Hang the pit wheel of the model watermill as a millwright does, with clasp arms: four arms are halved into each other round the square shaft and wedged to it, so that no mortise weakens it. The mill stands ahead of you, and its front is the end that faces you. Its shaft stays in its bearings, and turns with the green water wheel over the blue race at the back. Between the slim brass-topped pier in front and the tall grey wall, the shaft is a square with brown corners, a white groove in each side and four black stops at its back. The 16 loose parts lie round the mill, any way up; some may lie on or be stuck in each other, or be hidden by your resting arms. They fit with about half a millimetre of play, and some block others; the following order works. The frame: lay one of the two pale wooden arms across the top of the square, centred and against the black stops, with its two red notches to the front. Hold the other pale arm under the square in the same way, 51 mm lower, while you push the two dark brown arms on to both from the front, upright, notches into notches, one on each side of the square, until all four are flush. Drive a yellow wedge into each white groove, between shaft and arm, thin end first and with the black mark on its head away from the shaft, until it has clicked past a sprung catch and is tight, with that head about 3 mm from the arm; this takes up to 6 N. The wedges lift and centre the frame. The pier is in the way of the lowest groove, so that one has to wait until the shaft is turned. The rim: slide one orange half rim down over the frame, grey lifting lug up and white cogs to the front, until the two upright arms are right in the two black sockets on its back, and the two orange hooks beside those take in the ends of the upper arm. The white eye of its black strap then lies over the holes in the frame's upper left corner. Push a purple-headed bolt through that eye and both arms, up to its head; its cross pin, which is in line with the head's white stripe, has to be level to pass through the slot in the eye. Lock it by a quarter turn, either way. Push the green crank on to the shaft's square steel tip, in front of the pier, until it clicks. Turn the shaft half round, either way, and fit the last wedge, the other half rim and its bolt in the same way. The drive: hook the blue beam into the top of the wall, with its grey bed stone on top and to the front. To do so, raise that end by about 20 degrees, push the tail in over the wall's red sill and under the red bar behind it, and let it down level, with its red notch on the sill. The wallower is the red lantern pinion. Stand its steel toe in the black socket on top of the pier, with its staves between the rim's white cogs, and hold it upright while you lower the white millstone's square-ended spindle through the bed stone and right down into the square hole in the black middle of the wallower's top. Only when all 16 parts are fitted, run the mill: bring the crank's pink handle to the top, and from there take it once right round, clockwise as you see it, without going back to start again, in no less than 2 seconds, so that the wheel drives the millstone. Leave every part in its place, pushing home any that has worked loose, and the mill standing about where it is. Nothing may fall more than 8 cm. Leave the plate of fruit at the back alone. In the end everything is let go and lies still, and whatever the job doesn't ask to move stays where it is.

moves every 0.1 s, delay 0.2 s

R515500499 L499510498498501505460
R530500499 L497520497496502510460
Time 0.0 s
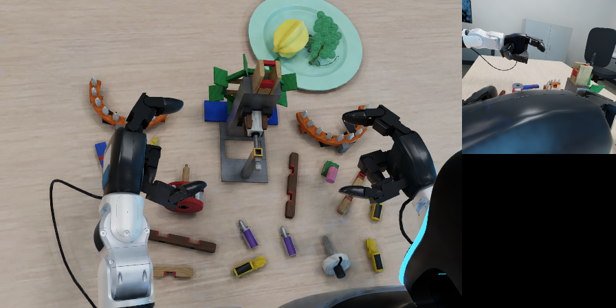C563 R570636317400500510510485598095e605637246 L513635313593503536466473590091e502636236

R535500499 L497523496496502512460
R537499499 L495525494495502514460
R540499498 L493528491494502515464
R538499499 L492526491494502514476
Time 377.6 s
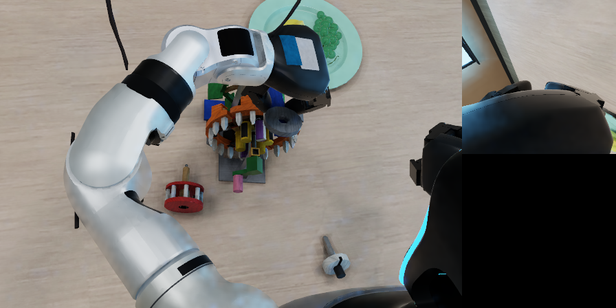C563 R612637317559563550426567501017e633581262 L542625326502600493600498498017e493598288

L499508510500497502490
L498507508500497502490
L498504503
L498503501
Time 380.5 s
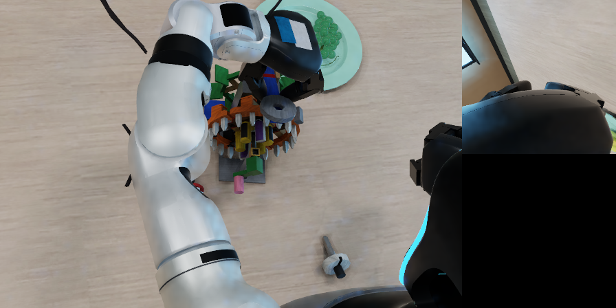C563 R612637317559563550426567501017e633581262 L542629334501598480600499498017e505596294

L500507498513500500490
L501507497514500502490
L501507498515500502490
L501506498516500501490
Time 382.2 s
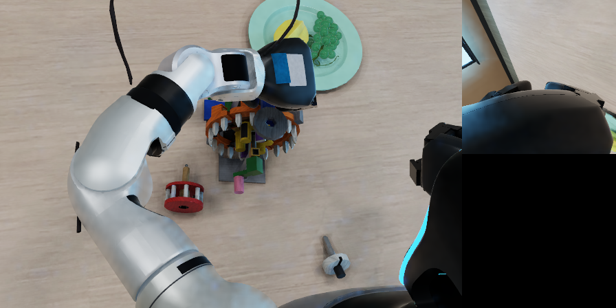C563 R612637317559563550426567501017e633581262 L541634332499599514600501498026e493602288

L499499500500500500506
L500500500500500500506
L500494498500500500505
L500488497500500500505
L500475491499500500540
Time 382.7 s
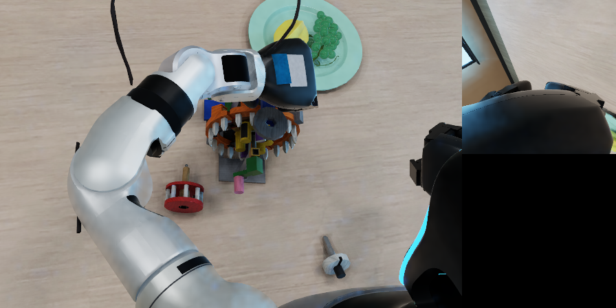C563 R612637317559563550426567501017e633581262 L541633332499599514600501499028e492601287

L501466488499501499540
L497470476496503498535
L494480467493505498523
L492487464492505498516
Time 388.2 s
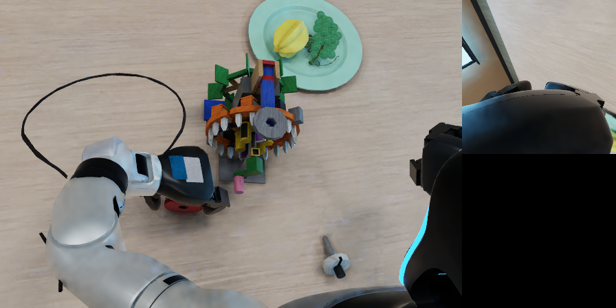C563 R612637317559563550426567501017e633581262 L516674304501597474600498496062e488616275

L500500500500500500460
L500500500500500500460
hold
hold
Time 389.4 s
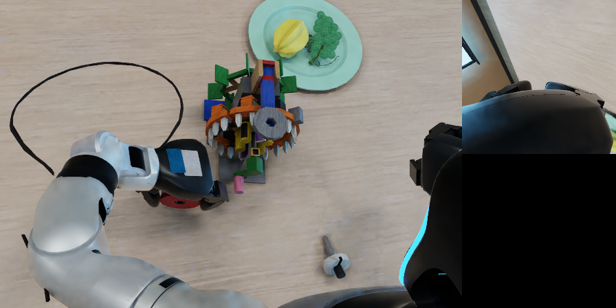C563 R612637317559563550426567501017e633581262 L514666304505596473600495502062e483613272

L496472497495484484490
L496471498496483484490
L497472498496483483490
L497473499496483483490
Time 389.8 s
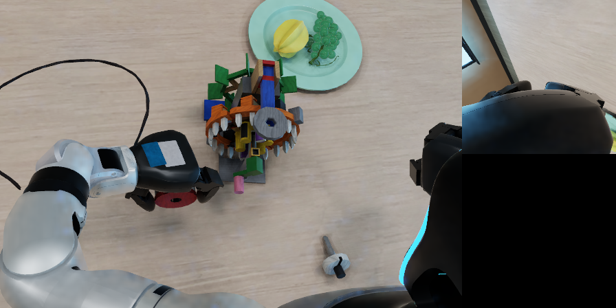C563 R612637317559563550426567501017e633581262 L512658302527591469595480522062e479610267

L498474498496483483490
L498475499496482484490
L499476499497482484490
L500476499497483483490
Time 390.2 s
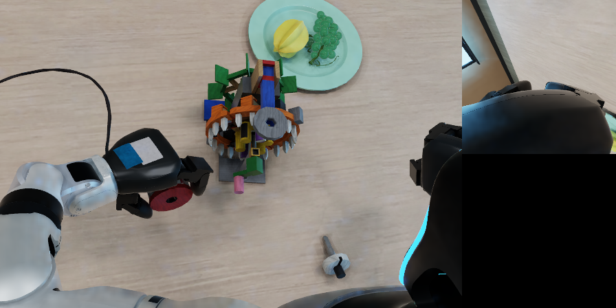C563 R612637317559563550426567501017e633581262 L509651299548583471584466543062e475606260

L501478498497483484490
L502479498496483484490
L503481499496482484490
L504482499496482484490
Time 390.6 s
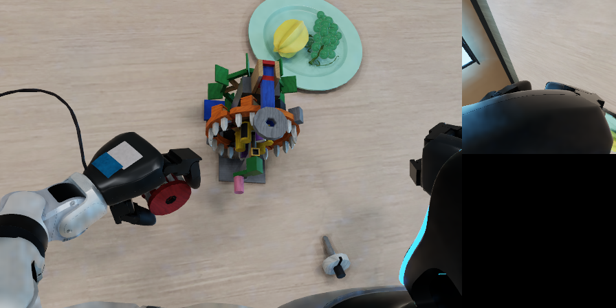C563 R612637317559563550426567501017e633581262 L509645297567571479565455561062e473602255

L505484498496483485490
L507485497495483485490
L508486496495483485490
L509488496494483485490
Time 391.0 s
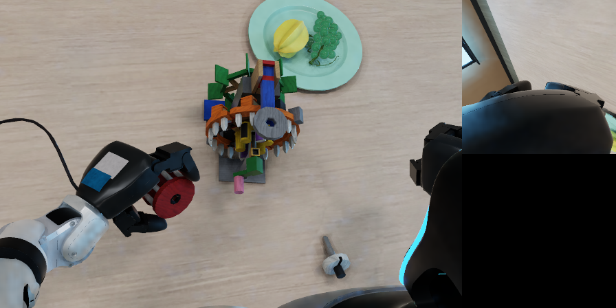C563 R612637317559563550426567501017e633581262 L511639296584554494539448577062e472598251

L510490496495483485490
L511491496494483485490
L513493496494483486490
L514493496494484486490
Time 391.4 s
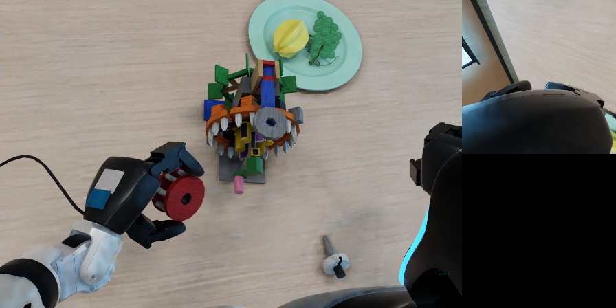C563 R612637317559563550426567501017e633581262 L514636295591540509515448584062e472596249

L515495496494484485490
L516495496493484485490e501517488
L517496497493483485490
L518495500495483486490
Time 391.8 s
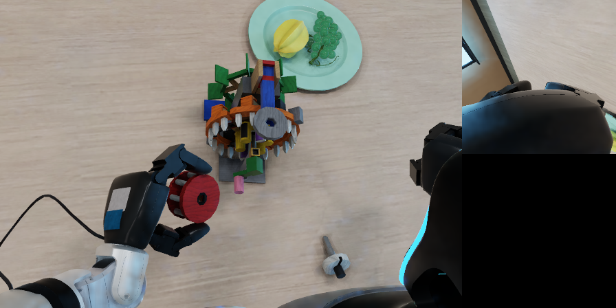C563 R612637317559563550426567501017e633581262 L519635294594524526488454588062e473600246

L519495502496484486490
L519497501494484486490
L520499501493485486490
L520499502494485487490
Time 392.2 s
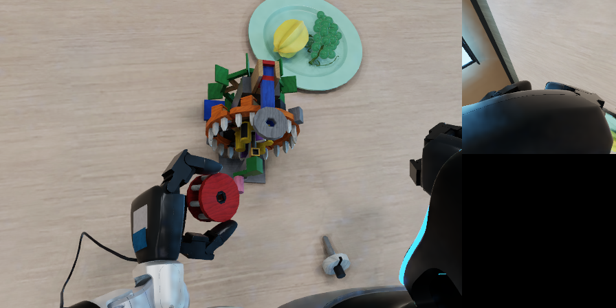C563 R612637317559563550426567501017e633581262 L525634296589509546460464584062e476611242

L519501503494485487490e529542484
L519502504494484487490e536542482
L517501508495484487490
L516500510495484488490
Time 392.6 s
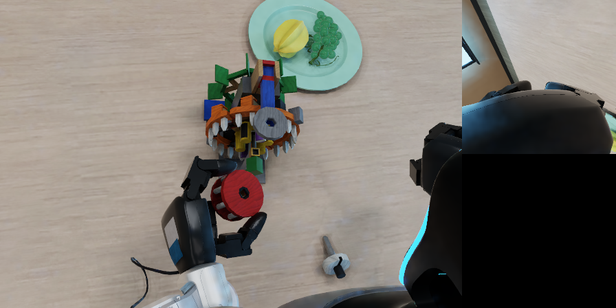C563 R612637317559563550426567501017e633581262 L533635298576496565436482574062e487626240

L514503510495486489490
L512505508494488490490e542519489
L510504507496490492490e539514485
L504501504498493496490
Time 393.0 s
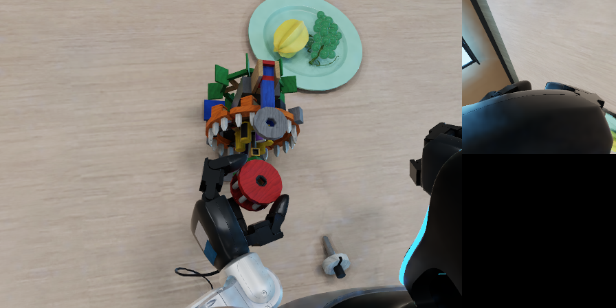C563 R612637317559563550426567501017e633581262 L538636302564490576423495564062e499635239

L502500504500496498490
L503500504499496496490
L505499505499494494490e527503491
Re500500500 L504498503499496496490e520502492
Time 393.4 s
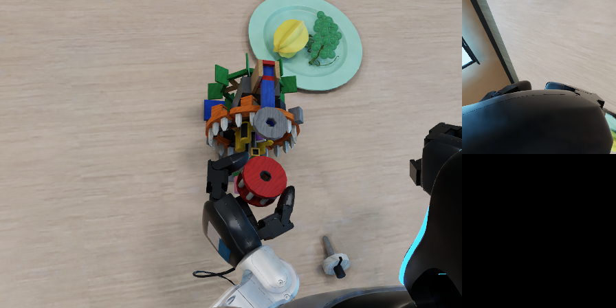C563 R612637317559563550426567501017e633581262 L540637305556489582418502557062e509638237

L502499503499496497490
L503499504499496497490
L504498503499496495490
L503498500500498497490
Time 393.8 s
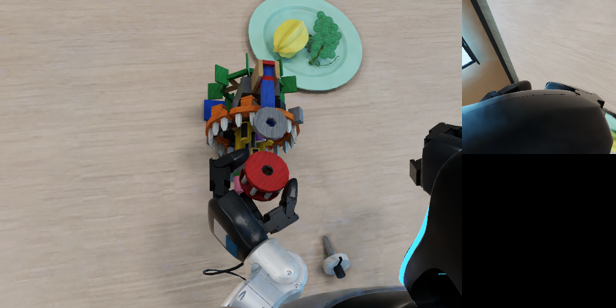C563 R612637317559563550426567501017e633581262 L540637307551488585415506552062e513639236

L503498498
L503497498
L503496498
L503496498
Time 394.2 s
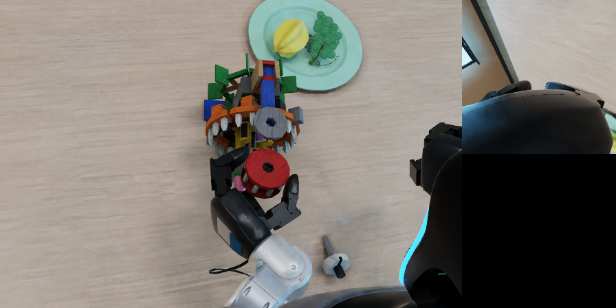C563 R612637317559563550426567501017e633581262 L540638307549489586414507550062e515639237

L502496498
L501497498
L501498499
L501500499
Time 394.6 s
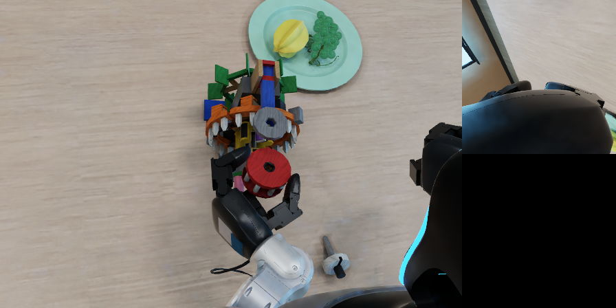C563 R612637317559563550426567501017e633581262 L540637307549487586414508550062e515639237

hold
hold
hold
hold
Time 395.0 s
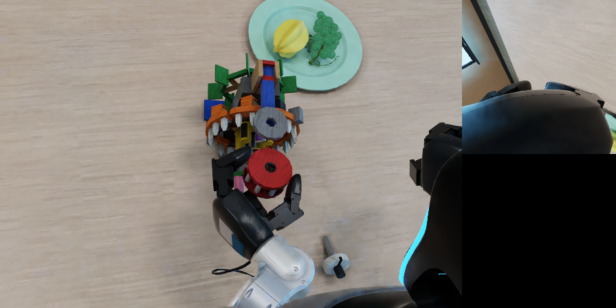C563 R612637317559563550426567501017e633581262 L541636307549486586414508550062e516640237

L500501504499501500490
L501501508498501499490
L501501511497501498490
L501501511497501498490
L500502512e512501503
L501502513500501500490e512501503
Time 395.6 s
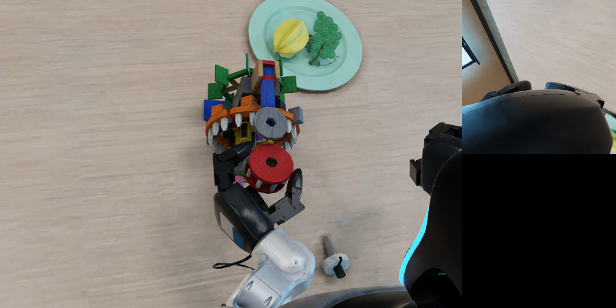C563 R612637317559563550426567501017e633581262 L541636310549487586414510551062e517640239

L499502514
L499502514502500502490
L499500513504500500490
L500500511506500500490
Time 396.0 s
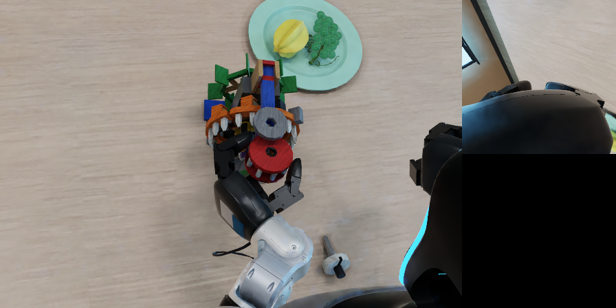C563 R612637317559563550426567501017e633581262 L541637314550487585415510552062e520640241

L499499510507500500490
L499499510508500500490
L499499509507500500490
L499499508507500500490
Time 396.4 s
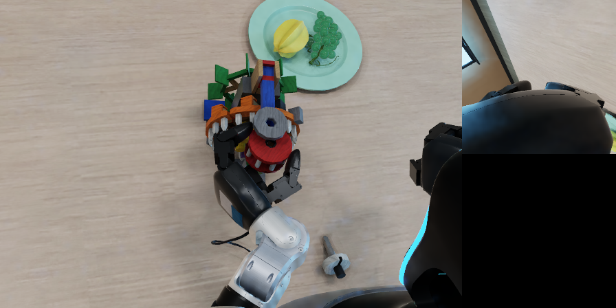C563 R612637317559563550426567501017e633581262 L541637317550481584415507552062e520640243

L499499507505500500490
L499499507
L499499506
L499499506
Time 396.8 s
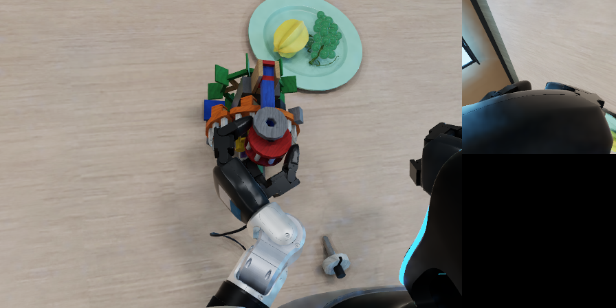C563 R612637317559563550426567501017e633581262 L541637320551476583415504553062e520641245

L498500507
L498500507
L499502505e505500502
L500502504e505500500
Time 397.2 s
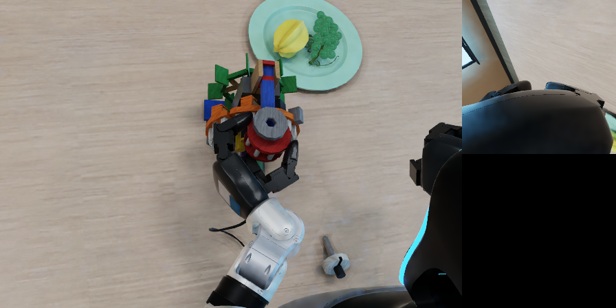C563 R612637317559563550426567501017e633581262 L541638321550476583415503553062e520641246

Re500500500 L499501502e500500502
L499502501
L500503501
L501503501
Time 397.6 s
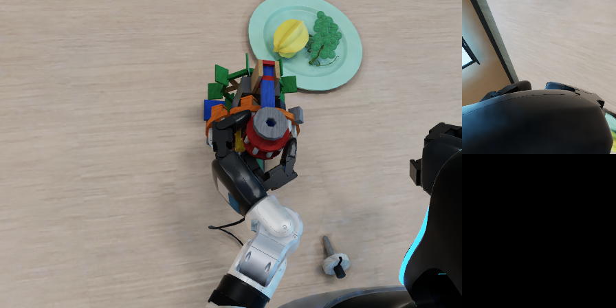C563 R612637317559563550426567501018e633581262 L541638322550475583415503552062e521641246

L501503501
L501502501
L501502501
L501502501
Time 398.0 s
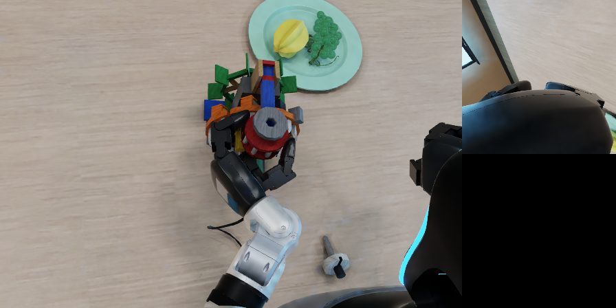C563 R612637317559563550426567501018e633581262 L541638322550475583415503552062e520641246

hold
hold
hold
hold
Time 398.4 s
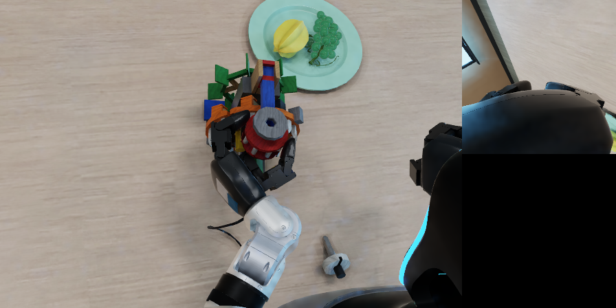C563 R612637317559563550426567501018e633581262 L541638322550475583415504552062e520641246

R491511494497499505507
R483522489494497509507
R479526486493497511506
R478525484493497512506
R477525481493497514505
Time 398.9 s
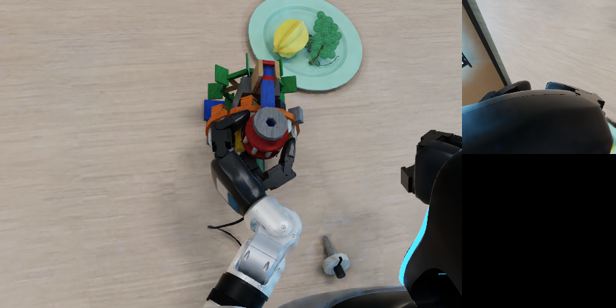C563 R607643314552571548421561495019e633582264 L541638322550475583415504552062e520641247

R478524481493497513505
R477521479493498513505
R476520476493498514505
R478518475493498514505
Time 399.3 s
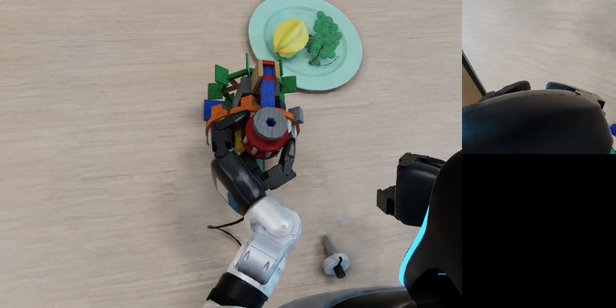C563 R600651307539582541413548488020e633586266 L541638322550475583415504552062e520641247

R478515474493499514500
R477514471492499514500
R477512472493499513500
R477510470493500514500
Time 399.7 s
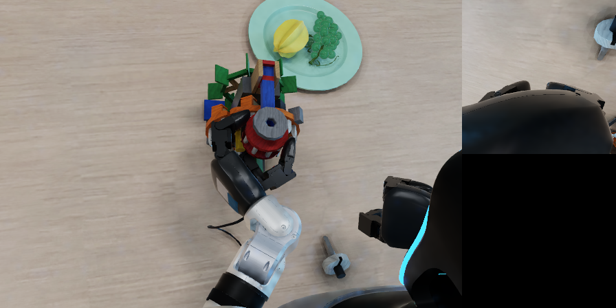C563 R592658297523592532406530483020e633590267 L541638322550475583415504552062e520641247

R478509470493501514500
R480507471493501513500
R486504480495500509500
R488505483496500507500
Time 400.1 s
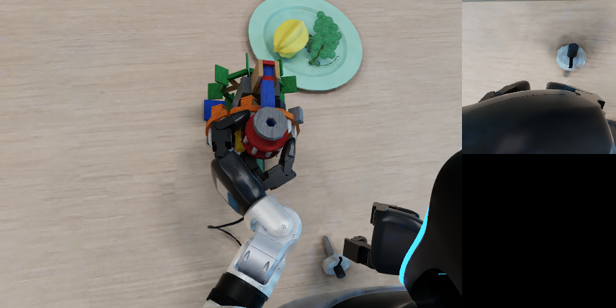C563 R586662288510597524402514483020e633595267 L541638322550475583415504552062e520641247

R489507484496500507500
R490508484496500506500
R493507487496500505500
R494506488497500504500
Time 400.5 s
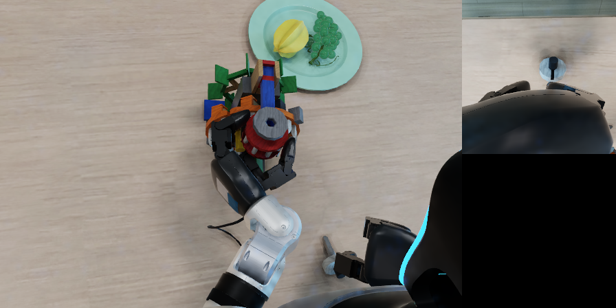C563 R583664284504598520402507484020e633598267 L541638322550475583415504552062e520641247

R495505488497500503500
R495505488497500503500
R494504489497500504500
R495505488497500504500
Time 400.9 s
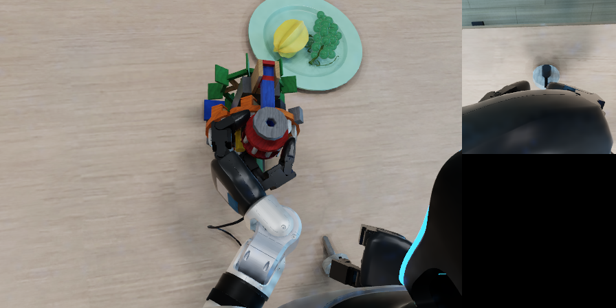C563 R582665281500598518401503485020e633600267 L541638322550475583415504552062e520641247

R496503490497500503500
R497501492
R498500494
R498500494
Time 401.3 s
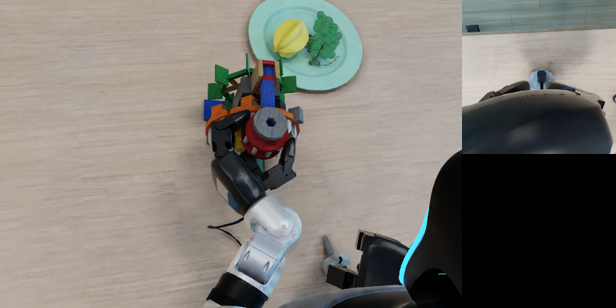C563 R581667280498599517401500485020e633602267 L541638322550475583415504552062e520641247

R498500494
R498500494
R498500495
R498500496
R499500498
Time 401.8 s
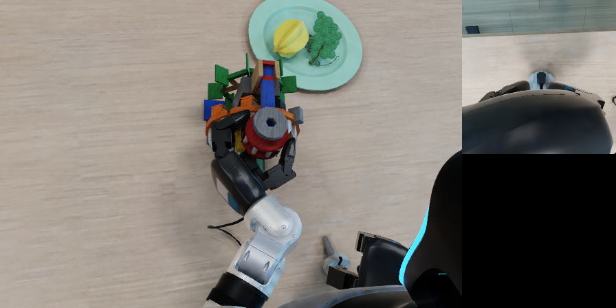C563 R581667279497599515401500485020e633602267 L541638322550475583415504552062e520641247

hold
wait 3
R500507500
R500512501
R501516503
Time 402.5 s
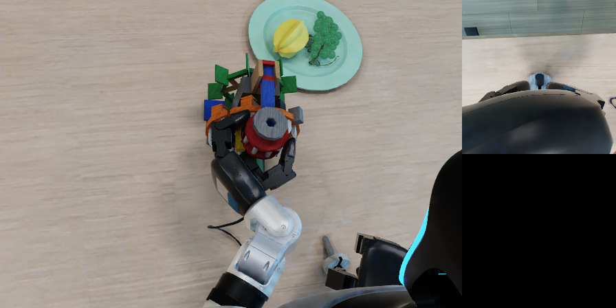C563 R580667278496599514401498484020e632603267 L541638322550475583415504552062e520641247

R503514504
R503511504
R503509504
R502508504
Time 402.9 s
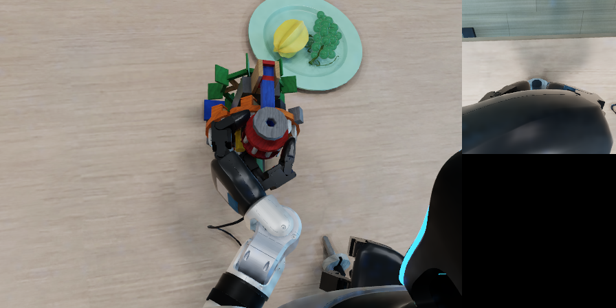C563 R579672278496599514401498484020e631607268 L541638322550475583415504552062e520641247

R502508504
R502508504
R502506504
R502503504
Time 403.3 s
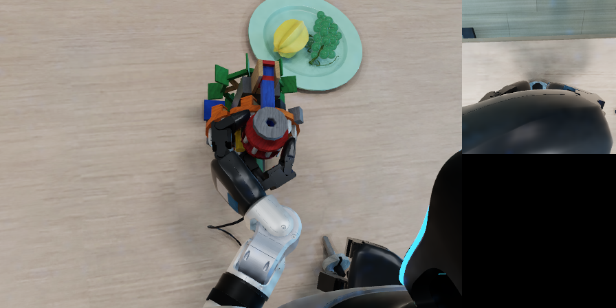C563 R579674279496599514401498484020e630608268 L541638322550475583415504552062e520641247

R502501503
R501501503
R501501503501501499477
R501501503501501499477
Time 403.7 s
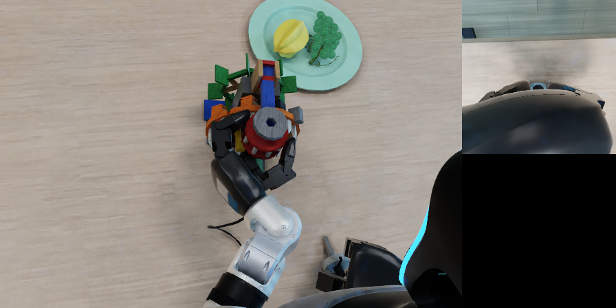C563 R580675279496599514401499484018e630609268 L541638322550475583415504552062e520641247

R501500502501500499487
R501500501501500499491
R501500501501500500491
R501500501500500500491
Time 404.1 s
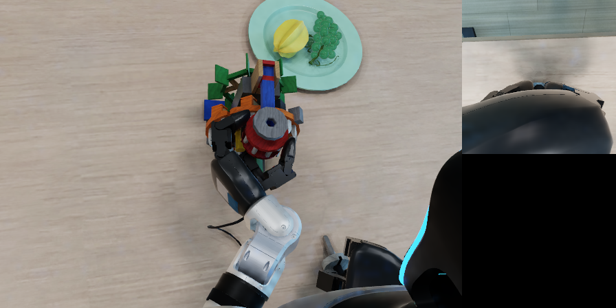C563 R580675279497599515401499484013e630609268 L541638322550475583415504552062e520641247

hold
hold
hold
hold
